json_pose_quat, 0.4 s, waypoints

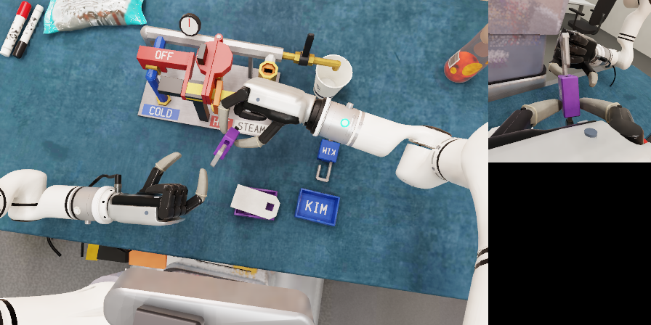R 289 -1 207, -74 59 -33, 53 81 24, 18, tips -4 76 124, -2 119 130, -9 86 77, -27 85 72, -46 91 69. L 237 62 183, 90 -43 3, -43 -88 19, 45, tips -2 63 135, -1 130 143, 10 86 85, 28 87 81, 46 93 78. Camera 127 -52 755, 22 4 -97, 15 -99 -1
{"right": {"position": [0.289, -0.001, 0.207], "rotation": [0.517, -0.168, -0.799, -0.258], "gripper": 0.018, "thumb": [-0.004, 0.076, 0.124], "index": [-0.002, 0.119, 0.130], "middle": [-0.009, 0.086, 0.077], "ring": [-0.027, 0.085, 0.072], "little": [-0.046, 0.091, 0.069]}, "left": {"position": [0.237, 0.062, 0.183], "rotation": [0.223, 0.691, -0.090, 0.682], "gripper": 0.045, "thumb": [-0.002, 0.063, 0.135], "index": [-0.001, 0.130, 0.143], "middle": [0.010, 0.086, 0.085], "ring": [0.028, 0.087, 0.081], "little": [0.046, 0.093, 0.078]}}

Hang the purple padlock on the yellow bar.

{"right": {"gripper": 0.000}, "left": {"position": [0.233, 0.025, 0.196], "rotation": [0.116, 0.530, -0.174, 0.822], "gripper": 0.042}}
